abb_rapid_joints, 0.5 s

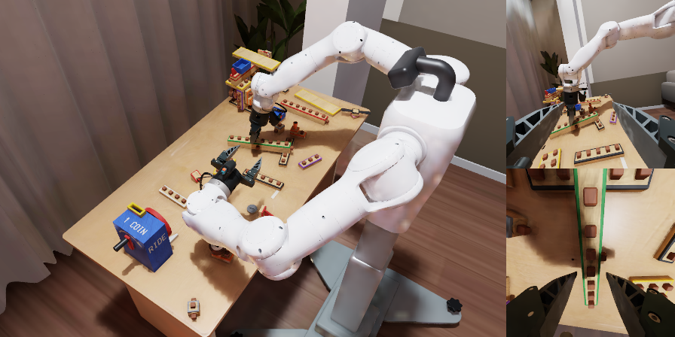R joints 7 -76 -53 -58 -38 -41 10, 559 -133 54, 18 8 -98, -31 95 2, 48. L joints 43 -36 -16 -72 -73 -36 -69, 423 102 220, 4 -100 7, -98 -6 -17, 77. Camera -79 816 1036, 39 -58 -71, -83 -56 0
T_ROB_R: MoveAbsJ [6.5,-75.9,-52.9,-58.4,-38.3,-40.5,9.6], vmax, fine, tool0;
T_ROB_R: g_MoveTo 48.1;
T_ROB_L: MoveAbsJ [42.8,-35.8,-16.2,-71.6,-73.2,-36.0,-69.2], vmax, fine, tool0;
T_ROB_L: g_MoveTo 76.7;

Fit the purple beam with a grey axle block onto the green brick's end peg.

T_ROB_R: MoveAbsJ [12.4,-64.8,-50.9,-66.3,-11.1,-44.4,21.1], vmax, fine, tool0;
T_ROB_R: g_MoveTo 49.3;
T_ROB_L: g_MoveTo 77.0;
